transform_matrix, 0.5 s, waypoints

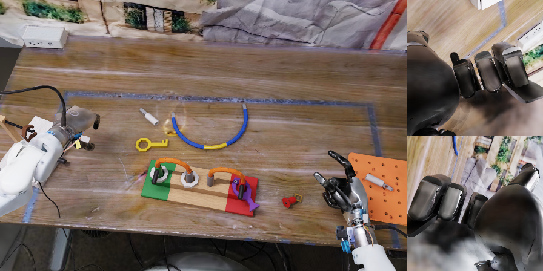R 477 -302 168, 56 80 22, -80 46 38, 94, tips -13 -112 245, -14 -225 244, 9 -146 145, 33 -145 138, 48 -147 128. L 560 335 108, 14 8 -99, 99 5 15, 45, tips -40 143 233, -40 199 233, -13 155 133, 7 158 128, 24 168 121. Camera -8 -32 1105, 51 4 -86, 8 -100 0
right matrix: -0.208 -0.802 0.559 0.477 0.390 0.456 0.800 -0.302 -0.897 0.385 0.218 0.168; gripper: 0.094; thumb: -0.013 -0.112 0.245; index: -0.014 -0.225 0.244; middle: 0.009 -0.146 0.145; ring: 0.033 -0.145 0.138; little: 0.048 -0.147 0.128
left matrix: -0.056 0.988 0.143 0.560 0.996 0.046 0.078 0.335 0.071 0.147 -0.987 0.108; gripper: 0.045; thumb: -0.040 0.143 0.233; index: -0.040 0.199 0.233; middle: -0.013 0.155 0.133; ring: 0.007 0.158 0.128; little: 0.024 0.168 0.121

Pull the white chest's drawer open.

right matrix: -0.207 -0.803 0.559 0.477 0.391 0.455 0.800 -0.303 -0.897 0.384 0.220 0.168
left matrix: 0.083 0.978 0.192 0.528 0.801 -0.180 0.571 0.375 0.593 0.106 -0.798 0.085; gripper: 0.039; thumb: -0.039 0.145 0.233; index: -0.039 0.195 0.233
